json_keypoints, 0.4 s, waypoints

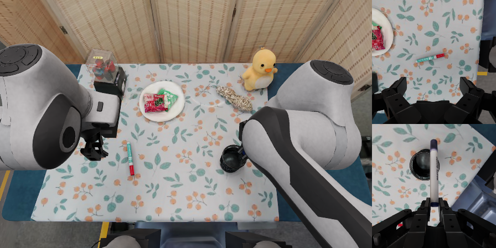R 316 -134 263, -13 19 -97, -87 -49 2, 13. L 332 257 309, 1 -2 -100, -100 -2 -1, 85. Camera 141 24 861, 40 2 -92, 3 -100 -1
{"right": {"points": [332.6, -157.2, 379.4, 330.8, -125.8, 262.5, 302.0, -142.0, 263.2]}, "left": {"points": [331.1, 259.1, 428.9, 279.5, 255.7, 308.6, 384.4, 257.7, 309.3]}}

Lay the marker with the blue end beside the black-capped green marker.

{"right": {"points": [329.8, -238.3, 316.3, 339.9, -266.7, 199.7, 320.0, -271.0, 200.8]}}
